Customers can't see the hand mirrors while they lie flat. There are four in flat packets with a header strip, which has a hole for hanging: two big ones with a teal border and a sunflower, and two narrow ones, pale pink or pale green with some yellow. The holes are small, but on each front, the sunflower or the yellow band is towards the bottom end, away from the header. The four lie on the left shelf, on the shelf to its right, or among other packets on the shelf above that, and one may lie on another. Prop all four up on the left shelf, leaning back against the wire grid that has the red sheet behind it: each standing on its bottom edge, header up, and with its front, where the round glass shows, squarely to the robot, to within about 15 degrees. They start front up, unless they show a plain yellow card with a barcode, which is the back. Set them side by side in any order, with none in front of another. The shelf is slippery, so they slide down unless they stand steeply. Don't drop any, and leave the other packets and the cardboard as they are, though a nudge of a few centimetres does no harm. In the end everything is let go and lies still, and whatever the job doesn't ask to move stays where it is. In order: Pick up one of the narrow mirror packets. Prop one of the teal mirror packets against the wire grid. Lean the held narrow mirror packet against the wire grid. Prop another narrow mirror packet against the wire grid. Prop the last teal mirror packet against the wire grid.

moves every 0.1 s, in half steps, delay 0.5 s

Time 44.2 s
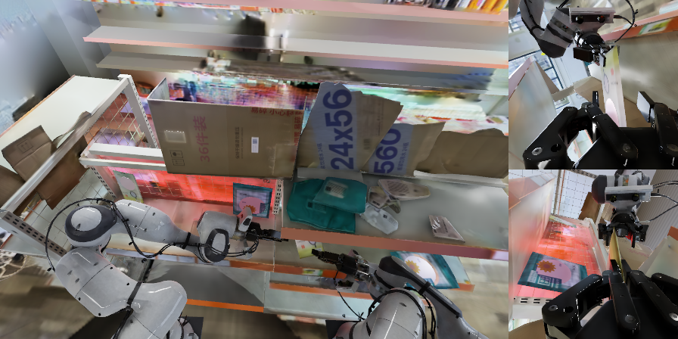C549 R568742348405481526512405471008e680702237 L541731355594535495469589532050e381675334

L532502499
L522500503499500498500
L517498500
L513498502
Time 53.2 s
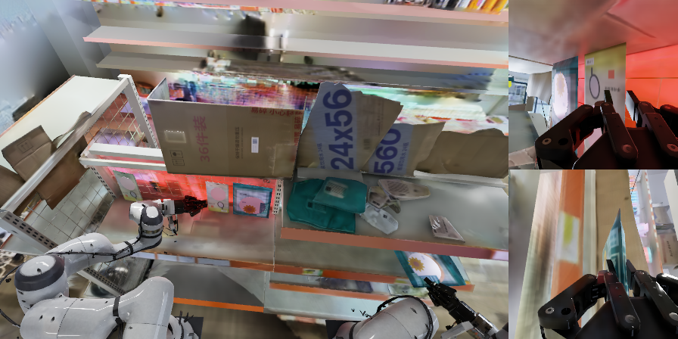C549 R693768329446512583501401514018e658686210 L446766418584538538454515588024e353692296

L500482481500496500500
L496486482
L497488486501496497500
L500486489
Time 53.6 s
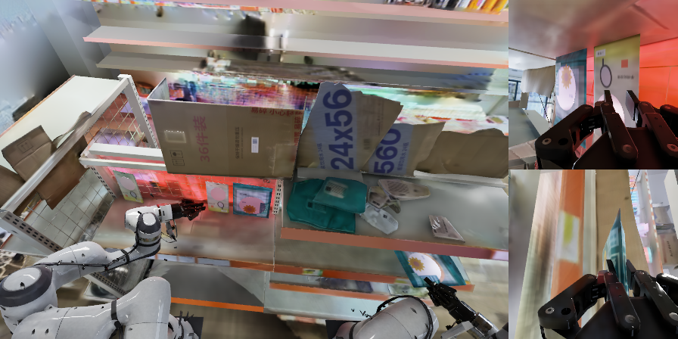C549 R693768329446512583501401514018e658686210 L445761412582537544449514585024e352689287

L500486489500496500500
L498488488
L499492492
L499494496
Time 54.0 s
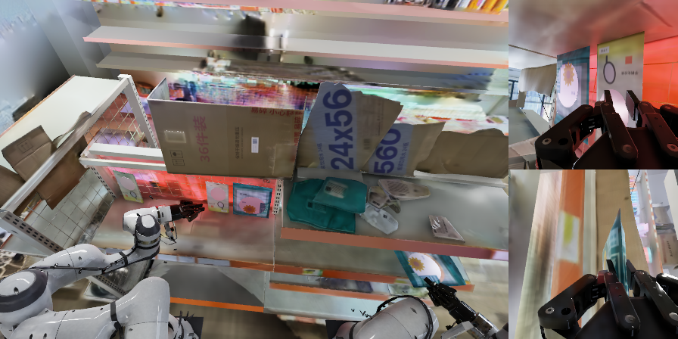C549 R693768329446512583501401514018e658686210 L445758409581538545447514583024e352687284

hold
hold
hold
R485498501502496499490
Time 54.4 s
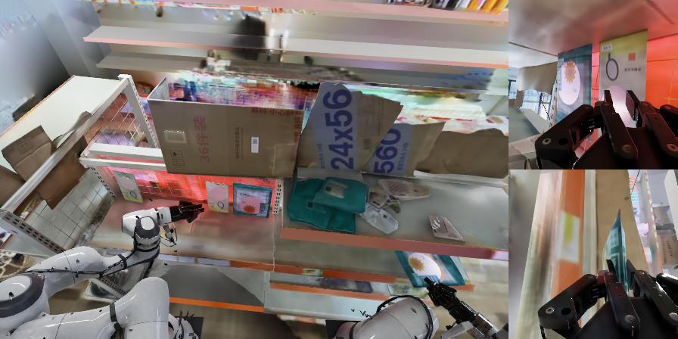C549 R693768329446512583501401514018e658686210 L445756406580538547445514582024e352685281

R473496501504492499490
R440494504508480493490
R417492506511470488490
R393488510512462487490
R385486511514458485490
R378484509516456484490
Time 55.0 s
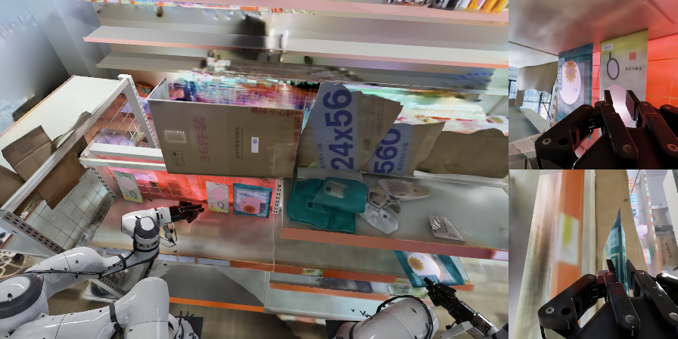C549 R691768329443510582500401512018e659686211 L445756406580538547445514582024e352685281

R380486509516458484490e509504507
R381486506514460485490e509506507 L511502494496502499500
R382488508514460485490 L521504488491504499500
R381488506514464486490 L546510475481514500500
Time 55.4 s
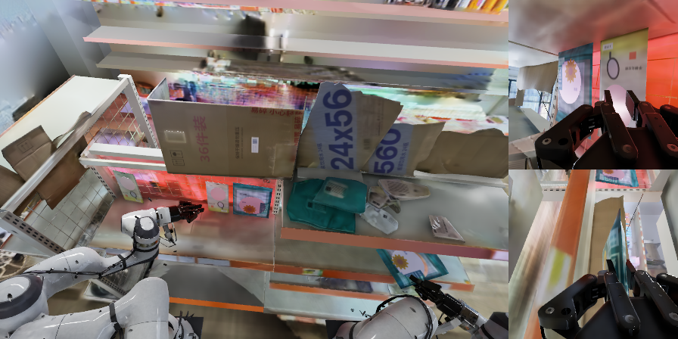C549 R673765330427508568491400502018e660686212 L445756406580538547445514582024e352685281

R382492508512464487490 L566516464473520501500
R381494506509470490490 L582516456466528501500
R381496506507472491490 L589516451462528501500
R382496504507476491490 L586514444462528501500
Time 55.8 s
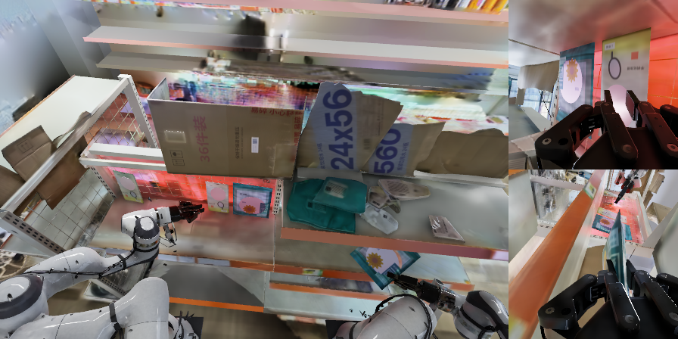C549 R648762332411511544482403486018e663686215 L446756406581537545446516583024e352684282

R382498504506478492490e521518522 L578508445463528505500
R382500502505480496490e523526524 L572500439466528506511
R380502502504484499490 L567492438467528508511
R380506502500486500490 L566488434469526507517
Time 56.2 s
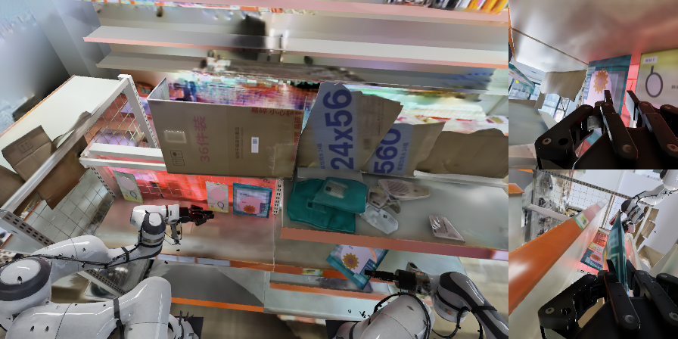C549 R623760333403514521480406472018e668686220 L461758397587544523460534585024e356676291

R380506502499488498490 L563486433469526507508e536476547
R379506500500490500490 L561484434469524507515
R379506500498492501490 L561484434469526509508
R383506499498492501490 L559486434469526509514
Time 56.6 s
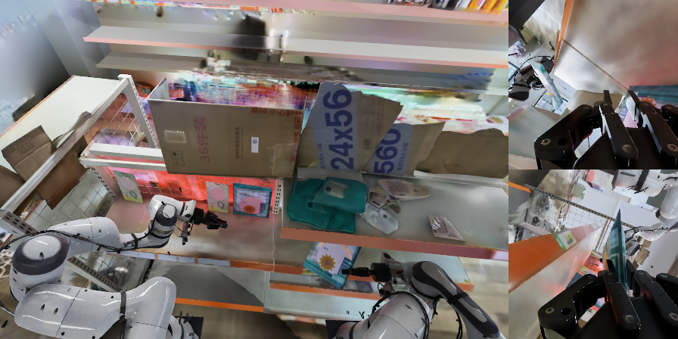C549 R595759333401516503484408464018e674689227 L479759382587548489478558579035e364667306

R384506501498490501490 L561484438471526508507
R403506503498492501490 L552488450477520506511
R418504503500494500490 L542490457480516505505
R453502504 L525492474486510503506
